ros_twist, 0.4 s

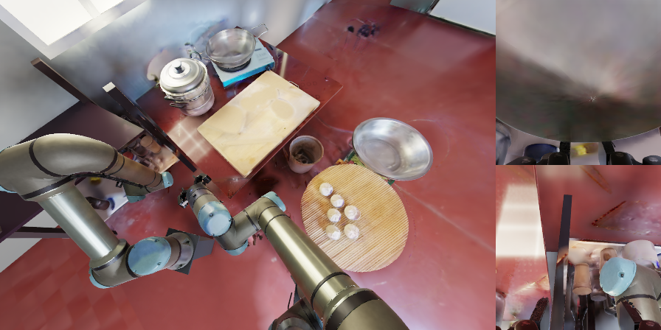R 272 255 378, 36 67 -65, -88 47 0, 59. L 272 821 110, -6 72 -69, -100 -8 0, 25. Camera 158 -78 1029, 34 17 -93, 22 -97 -10

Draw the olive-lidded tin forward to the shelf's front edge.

right_twist: {linear: {x: -0.070, y: 0.165, z: -0.118}, angular: {x: 0.10, y: -0.05, z: 0.25}}
right_gripper: {position: 0.060}
left_twist: {linear: {x: 0.001, y: -0.011, z: 0.000}, angular: {x: -0.01, y: 0.00, z: 0.00}}
left_gripper: {position: 0.025}
